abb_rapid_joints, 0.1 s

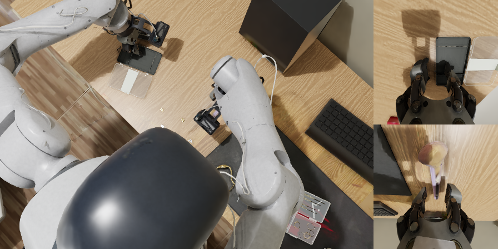R joints 9 -109 -48 -49 -105 -46 -39, 425 84 31, 0 0 -100, -2 100 0, 46. L joints 66 -26 -56 -85 50 -53 -36, 373 385 13, 14 -33 -93, -92 -39 0, 38. Camera 143 -32 1275, 12 12 -99, 70 -72 0
T_ROB_R: MoveAbsJ [8.7,-109.1,-47.8,-49.1,-105.2,-45.7,-38.7], vmax, fine, tool0;
T_ROB_R: g_MoveTo 46.3;
T_ROB_L: MoveAbsJ [66.1,-25.7,-55.8,-85.2,50.2,-53.4,-36.1], vmax, fine, tool0;
T_ROB_L: g_MoveTo 37.9;

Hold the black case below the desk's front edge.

T_ROB_R: MoveAbsJ [6.9,-109.7,-48.5,-47.4,-105.6,-45.1,-38.8], vmax, fine, tool0;
T_ROB_R: g_MoveTo 45.3;
T_ROB_L: MoveAbsJ [65.6,-26.1,-54.9,-84.4,51.3,-53.4,-35.2], vmax, fine, tool0;
T_ROB_L: g_MoveTo 37.4;
